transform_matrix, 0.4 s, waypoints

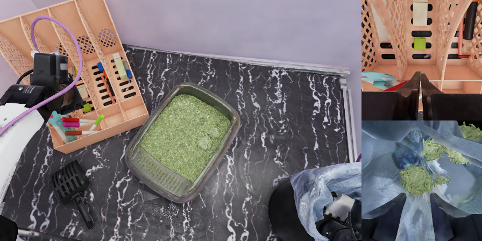R 204 -360 58, 26 0 -97, -23 -97 -6, 40. L 460 360 121, 44 27 -85, 52 -86 0, 0. Camera 229 2 775, 33 5 -94, 15 -99 0
right matrix: 0.938 -0.232 0.256 0.204 -0.239 -0.971 -0.003 -0.360 0.250 -0.058 -0.967 0.058; gripper: 0.040
left matrix: 0.731 0.518 0.445 0.460 0.440 -0.855 0.274 0.360 0.522 -0.004 -0.853 0.121; gripper: 0.000

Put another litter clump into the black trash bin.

right matrix: 0.916 -0.198 0.349 0.225 -0.209 -0.978 -0.007 -0.361 0.343 -0.066 -0.937 0.063
left matrix: 0.731 0.517 0.445 0.460 0.439 -0.856 0.273 0.360 0.522 -0.005 -0.853 0.121
